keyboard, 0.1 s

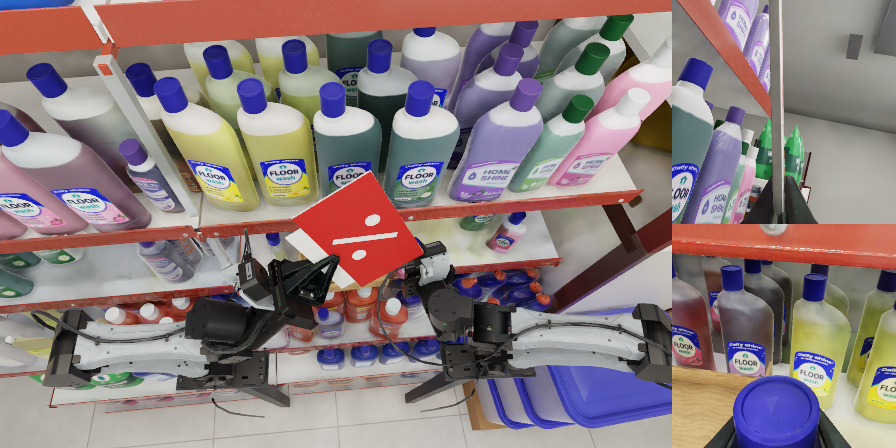R 152 732 337, -27 12 95, 96 -6 28, 30. L -14 485 206, 67 -64 37, 25 -27 -93, 3. Camera 959, -1 88 48, 100 1 0

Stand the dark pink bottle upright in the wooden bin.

R> a10 r5 s8 q1 x30 L> x3
